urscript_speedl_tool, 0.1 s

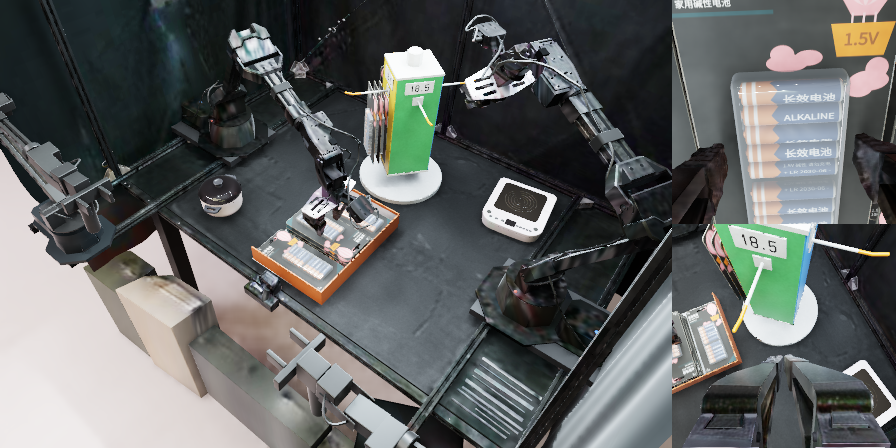R 287 607 918, -27 80 53, 89 1 45, 0. L -18 894 844, -1 100 1, -62 0 -79, 55. Camera 963, 0 73 69, 100 0 0

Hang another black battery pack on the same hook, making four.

speedl(in_tool([0.000, 0.000, 0.000, 0.00, 0.00, 0.00]), a=5) # right
rq_move(255) # right
speedl(in_tool([-0.001, -0.001, 0.017, 0.00, 0.00, 0.00]), a=5) # left
rq_move(0) # left
